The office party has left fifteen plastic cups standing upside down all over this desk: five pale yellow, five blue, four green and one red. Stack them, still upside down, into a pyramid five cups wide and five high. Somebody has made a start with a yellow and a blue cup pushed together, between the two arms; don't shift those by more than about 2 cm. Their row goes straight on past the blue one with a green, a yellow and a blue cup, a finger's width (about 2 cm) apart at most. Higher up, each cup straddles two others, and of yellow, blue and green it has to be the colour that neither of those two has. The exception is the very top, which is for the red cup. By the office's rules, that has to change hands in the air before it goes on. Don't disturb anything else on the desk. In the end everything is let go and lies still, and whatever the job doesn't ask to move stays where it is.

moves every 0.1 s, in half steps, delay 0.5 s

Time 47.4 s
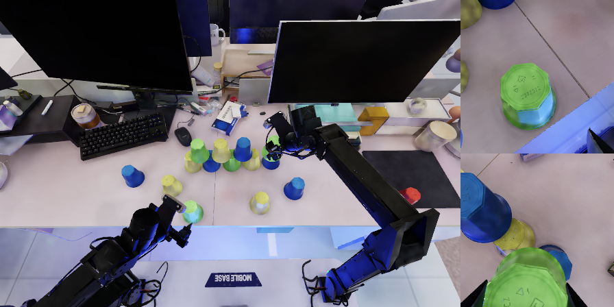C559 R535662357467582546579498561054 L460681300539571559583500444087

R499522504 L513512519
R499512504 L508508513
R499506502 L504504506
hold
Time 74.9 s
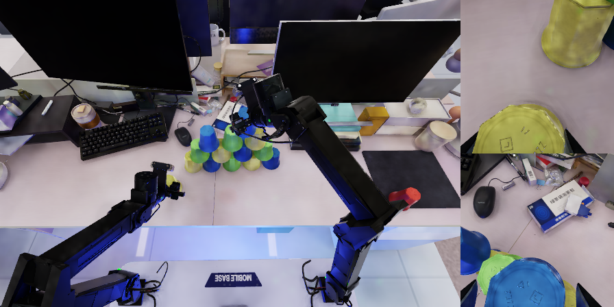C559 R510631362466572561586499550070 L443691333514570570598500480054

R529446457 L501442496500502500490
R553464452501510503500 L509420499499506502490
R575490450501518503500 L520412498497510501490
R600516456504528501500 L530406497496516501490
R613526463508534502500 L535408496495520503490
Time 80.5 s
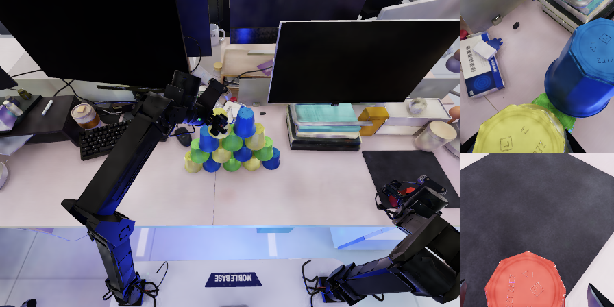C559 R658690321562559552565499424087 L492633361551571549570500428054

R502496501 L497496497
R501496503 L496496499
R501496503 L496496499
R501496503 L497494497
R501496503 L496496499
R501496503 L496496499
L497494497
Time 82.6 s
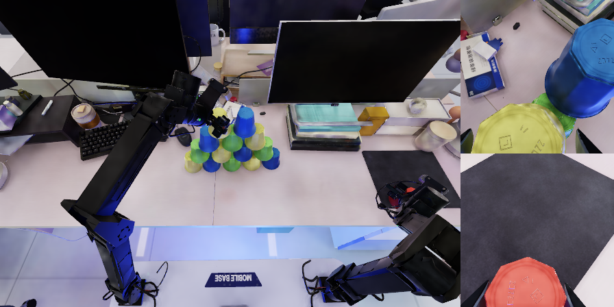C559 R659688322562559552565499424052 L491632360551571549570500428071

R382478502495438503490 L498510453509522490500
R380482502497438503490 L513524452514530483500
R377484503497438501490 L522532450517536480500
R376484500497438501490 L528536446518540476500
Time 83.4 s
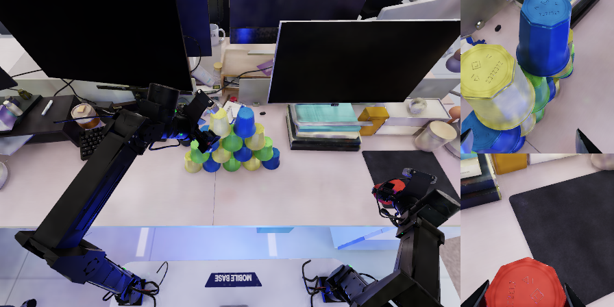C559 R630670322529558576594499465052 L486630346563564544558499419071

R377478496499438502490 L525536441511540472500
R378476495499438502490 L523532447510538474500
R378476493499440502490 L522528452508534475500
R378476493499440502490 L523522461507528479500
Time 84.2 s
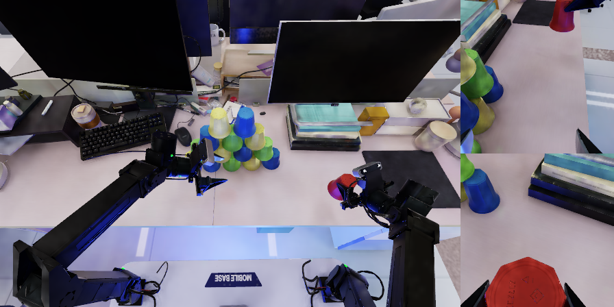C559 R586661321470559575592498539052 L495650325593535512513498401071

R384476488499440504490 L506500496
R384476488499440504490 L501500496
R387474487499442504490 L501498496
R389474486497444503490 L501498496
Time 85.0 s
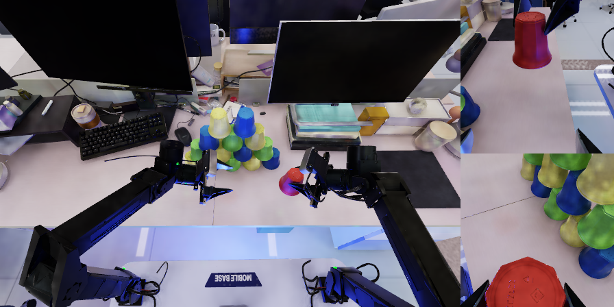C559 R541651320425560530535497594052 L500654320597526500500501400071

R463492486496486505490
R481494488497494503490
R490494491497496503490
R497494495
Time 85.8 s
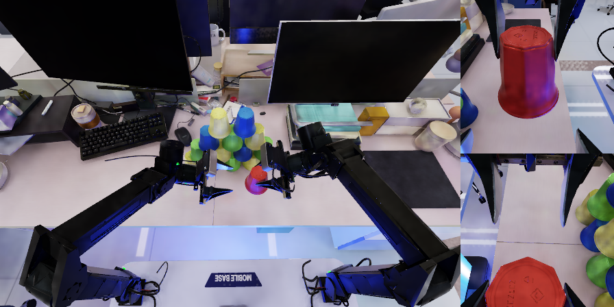C559 R519648319420559503502497600052 L501653320597525499499500400071

R499498491
R499498491
R499498491
R499498491
R498498493
R499498496
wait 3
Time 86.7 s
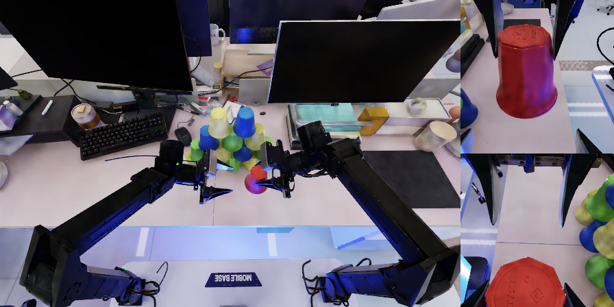C559 R519648319420559503501498600052 L501653320597525499499500400071

L515504499500500500517
L530506499500500500517
L558510502502498501509
L580510507
L577506508504494501500
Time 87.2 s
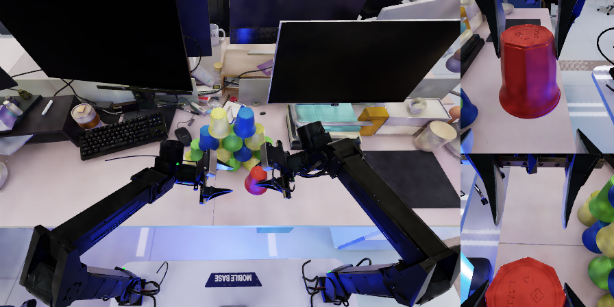C559 R519647318419559502501499600052 L501653320597525499499500400071

L564500510503494499500
L543498511503494499500
L528498511
L512496508
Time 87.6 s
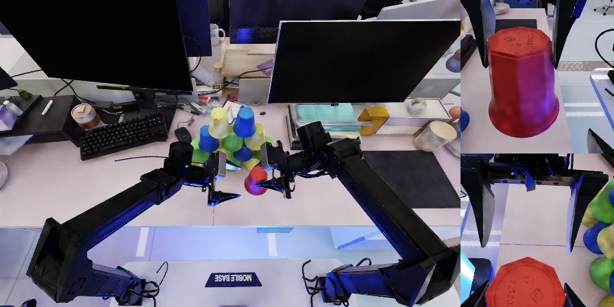C559 R518647318419559501501499600052 L509655319597525497497499400087

L504496508
L499498508
L499498508
L499498508
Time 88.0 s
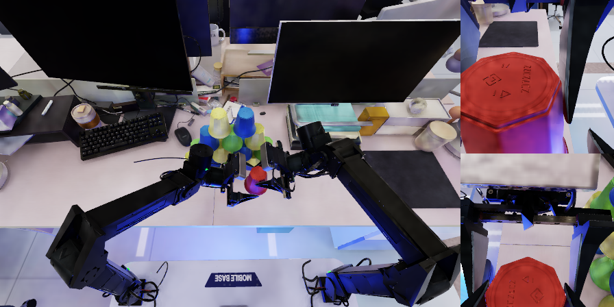C559 R518647318419559501501499600052 L520656319597525498498499400087

L499498508
L500500506
hold
hold
hold
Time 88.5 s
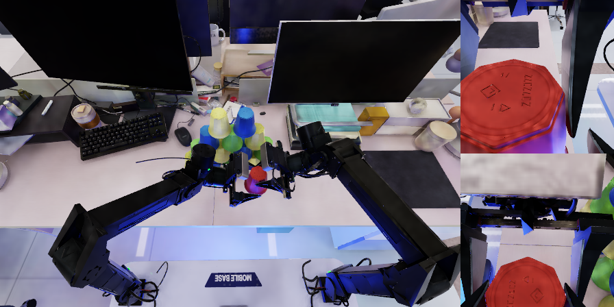C559 R518647318419559501501499600052 L521656319597525498499499400087

hold
L500500500500500500460
L500500500500500500460
L500500500500500500471
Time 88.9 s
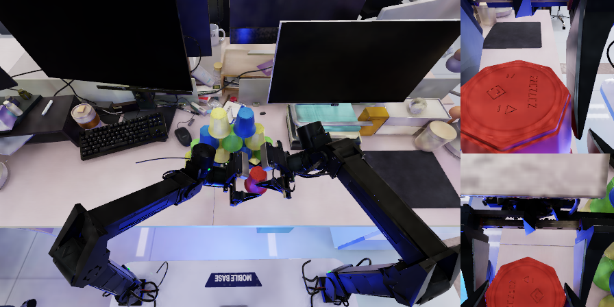C559 R518647318419559501501499600052 L521656320597525500500500400087

L500500500500500500480
L500500500500500500480
L500500500500500500480
hold
hold
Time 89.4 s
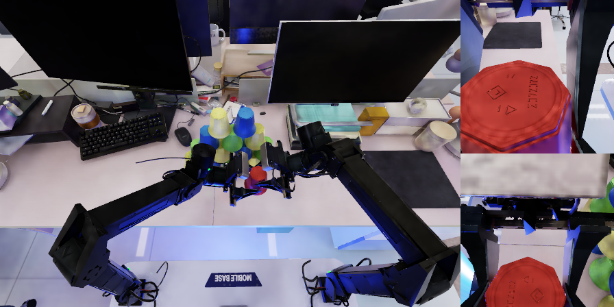C559 R518647318419559501501499600052 L521656320597525500500500400065

hold
hold
R500500500500500500520
R500500500500500500520
R500500500500500500514
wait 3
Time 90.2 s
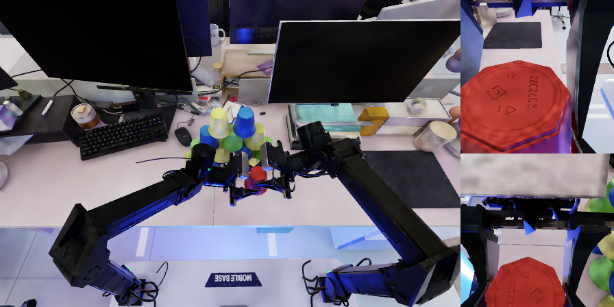C559 R518647318419559501501499600057 L521656320597525500500500400065

hold
R509498499
R517494499
R538488500
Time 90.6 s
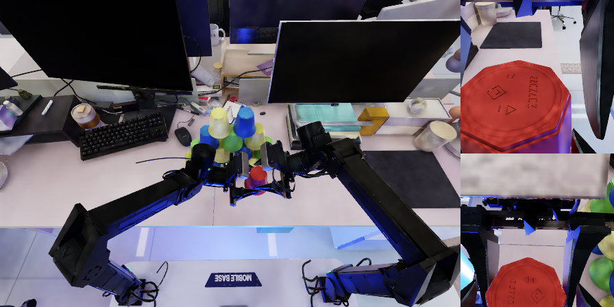C559 R518647318419559501501499600071 L521656320597525500500500400065

R553482498
R575478495500504500500 L494488506
R589474491500508500500 L490478512
R590474489500516500500 L474450521500496500490
R581472488500522500500 L460426525500494500490
R566476490500522500500 L445400535503490499490
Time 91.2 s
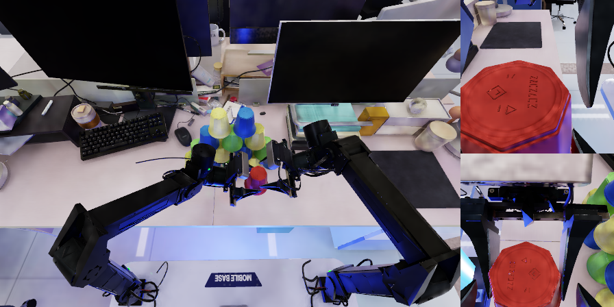C559 R523645319419559502502499600071 L521656320597525500500500400065

R556480490498520499500 L436394536500488500490
R540488492497512501500 L434394542497488501490
R532492493499508502500 L437398547497488501490
R516496495 L443406560497490501490
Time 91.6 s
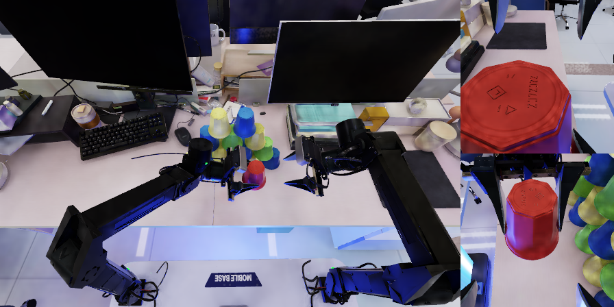C559 R540641319420559510512499599071 L518650323597526503503500400065

R508498496 L448414572495494503490
R501498496 L456432578495496503490
L463446576495498503490
L480466563
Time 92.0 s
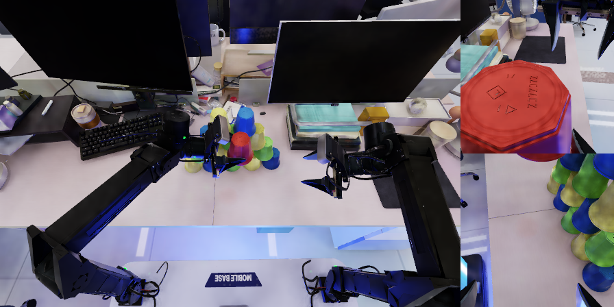C559 R551637318422559520524499597071 L507628333596524513513502401065

L488484551496502501490
L499502529
L508512513
L508508501
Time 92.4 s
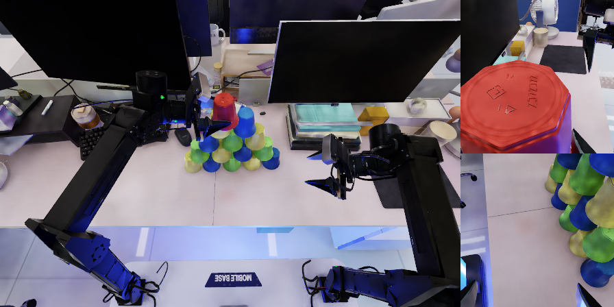C559 R552637318422558521524498597071 L497610350595524519519503402065

L503500497
L502498494
L502498494
L502498494
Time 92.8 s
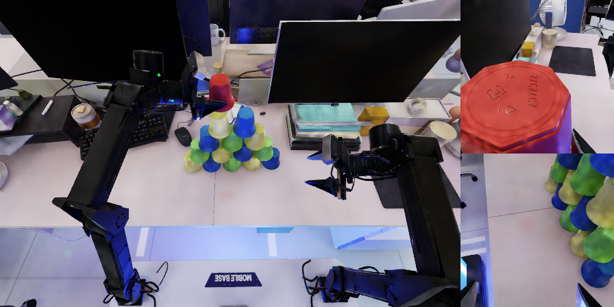C559 R552637317421558521524499597071 L495608360595525520520501402065

L502496494
L502496494
L502496494
L502496494
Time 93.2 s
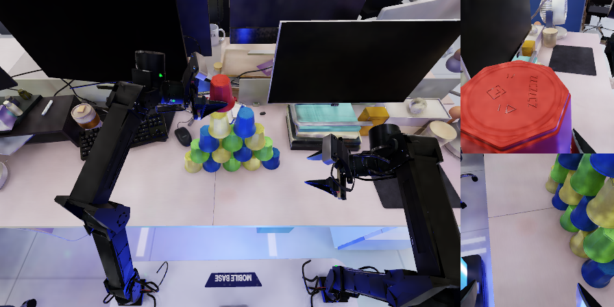C559 R552637317421558520524499597071 L495609360595525520520500402065

L502496494
L502496494
L501498496
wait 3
L510502501
L520504502
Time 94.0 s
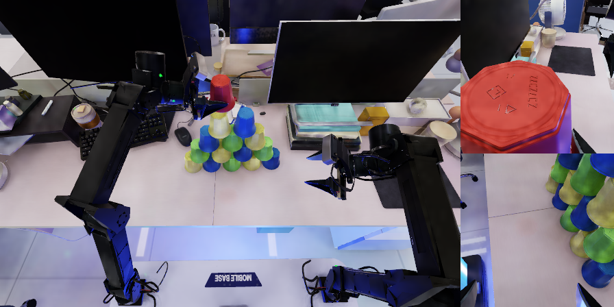C559 R552637317421558520524499597071 L495608360595525519520500402065

L531518508
L537532516
L527542515
L515544513
L503534509
L498518506
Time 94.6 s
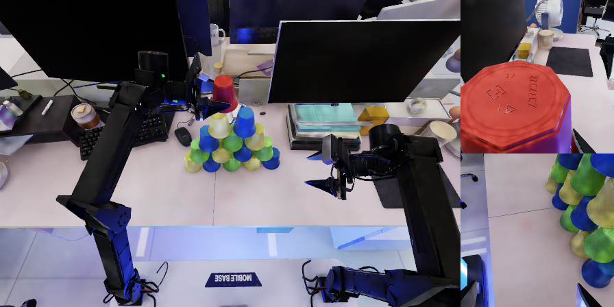C559 R552637317421558520524499597071 L498608359595524518518501402065

L497508503
L497506503
L496502505
L497498503
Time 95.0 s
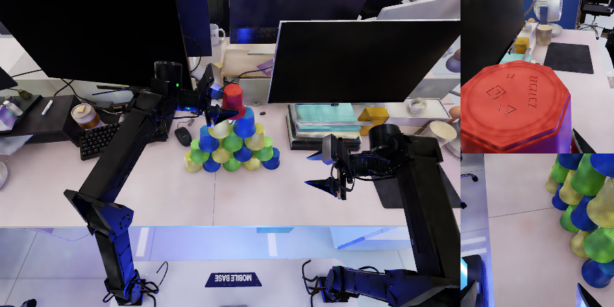C559 R552637317421558520524499597071 L503618361595526517518499402065

L497498503
L497498503
L497498503
L497498503
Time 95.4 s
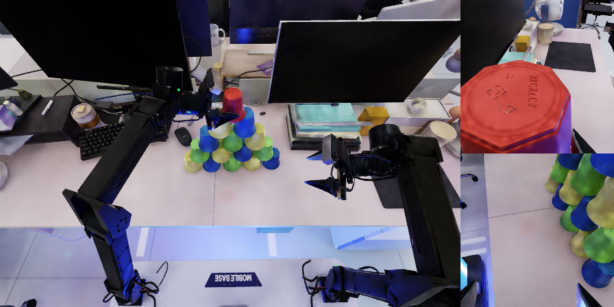C559 R552637317421558520524499597071 L503620361595525517518500402065

L497498503
hold
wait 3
L500500500500500500524
L500500500500500500524
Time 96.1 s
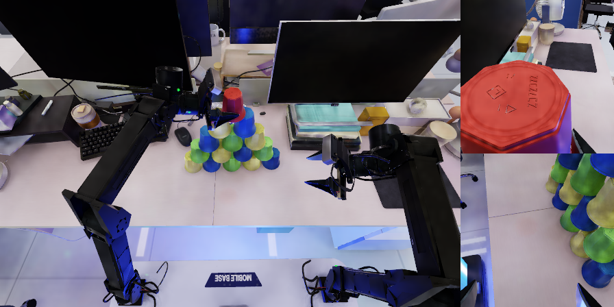C559 R552637317421558520524499597071 L503619361595525518518501402065

L500500500500500500518
hold
hold
hold
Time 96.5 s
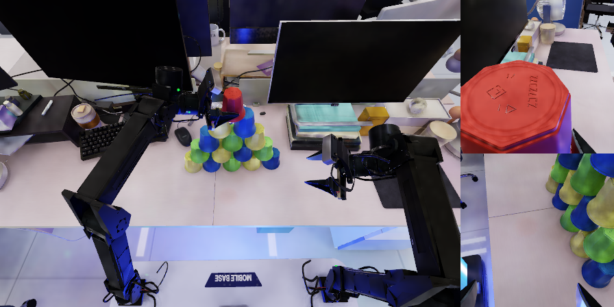C559 R552637317421558520524499597071 L503619361595525518519501402070

hold
L484496497
L468492494
L437482488
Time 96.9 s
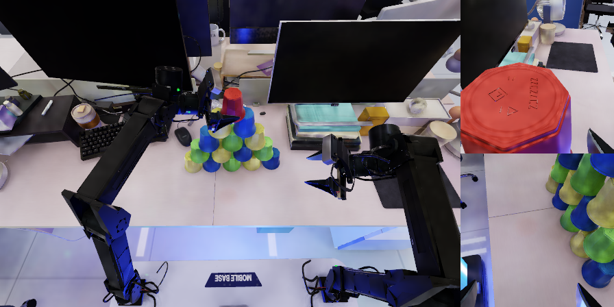C559 R552637317421558520524499597071 L503619361595525518519501402087

L416476480
L405476474
L408476473
L424480476
L436484477
L457490482
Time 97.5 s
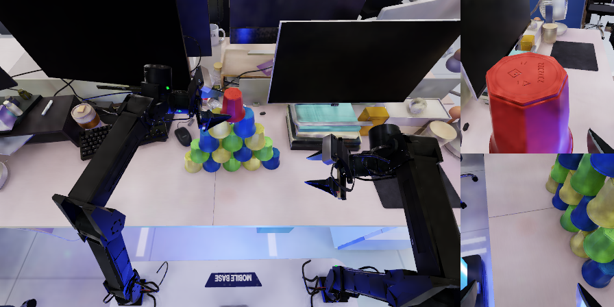C559 R552637317421558520524499597071 L495617360595525520520501402087

L475494486496506499500
L491504495
L499508497
L503506499
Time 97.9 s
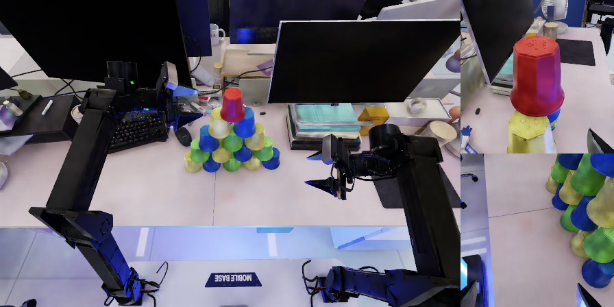C559 R552637317421558520524499597071 L475611357594525521521501402087

hold
hold
hold
hold
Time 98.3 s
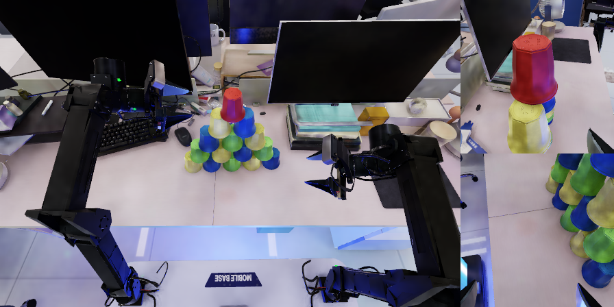C559 R552637317421558520524499597071 L472610355595526519520501402087

hold
hold
hold
hold
hold
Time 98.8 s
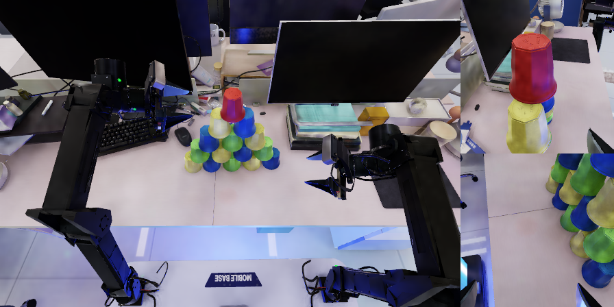C559 R552637317421558520524499597071 L472610355595525519519500402087

hold
hold
hold
hold
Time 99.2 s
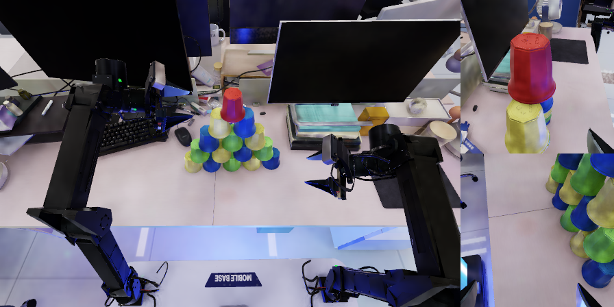C559 R552637317421558520524499597071 L473611355595525518519500402087

hold
hold
hold
hold
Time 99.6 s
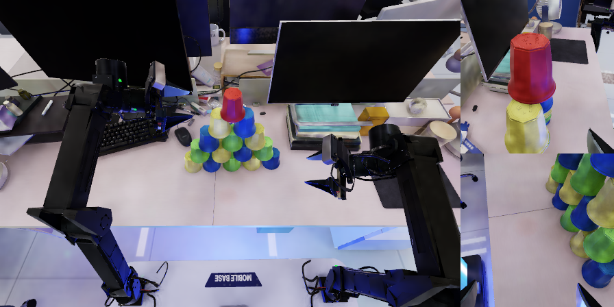C559 R552637317421558520524499597071 L473611355595525518518500402087

hold
hold
hold
hold
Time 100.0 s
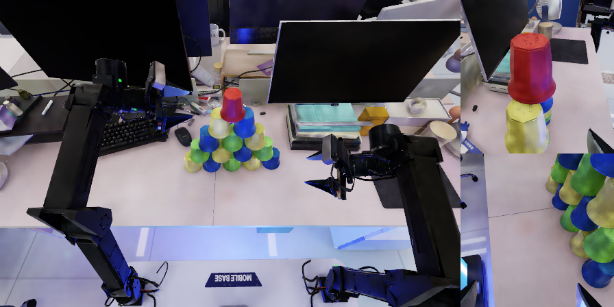C559 R552637317421558520524499597071 L473611355595525518518500402087

done
